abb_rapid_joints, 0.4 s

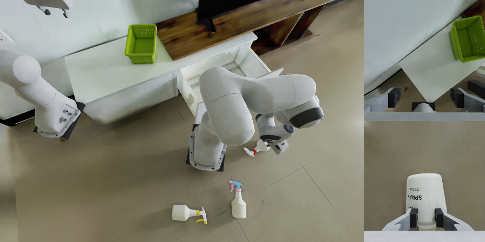R joints -64 94 -1 -86 16 181 15, 177 -826 85, -2 -2 -100, -76 -65 2, 26. L joints 0 -39 -1 -159 -1 120 44, 330 378 751, 1 0 -100, 1 -100 0, 78. Camera -269 -311 1217, 40 9 -91, 20 -98 0
T_ROB_R: MoveAbsJ [-63.5,94.0,-1.2,-86.4,15.9,180.8,15.1], vmax, fine, tool0;
T_ROB_R: g_MoveTo 26.0;
T_ROB_L: MoveAbsJ [-0.1,-38.6,-1.1,-158.7,-0.7,120.5,44.0], vmax, fine, tool0;
T_ROB_L: g_MoveTo 78.0;

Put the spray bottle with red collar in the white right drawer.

T_ROB_R: MoveAbsJ [-65.4,93.2,-1.0,-87.4,14.9,177.2,13.1], vmax, fine, tool0;
T_ROB_R: g_MoveTo 69.7;
